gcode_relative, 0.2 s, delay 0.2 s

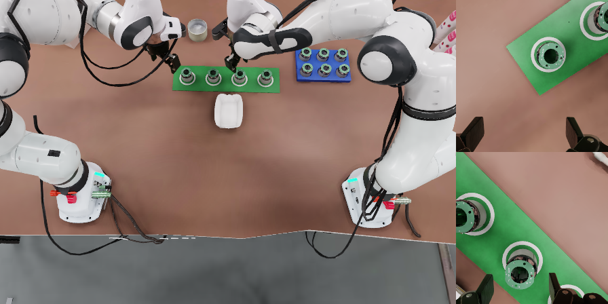R 461 -43 93, -2 -1 -100, 72 -69 0, 63. L 418 242 144, 0 0 -100, -56 -83 0, 85. Camera -238 3 1142, 31 -1 -95, 2 -100 1

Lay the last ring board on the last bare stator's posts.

T1 G91 G1 X-0.2 Y0.2 Z-0.3 A0.2 B0.0 C0.0 S63.7
T2 G91 G1 X0.0 Y0.0 Z0.0 A0.0 B0.0 C0.0 S85.2
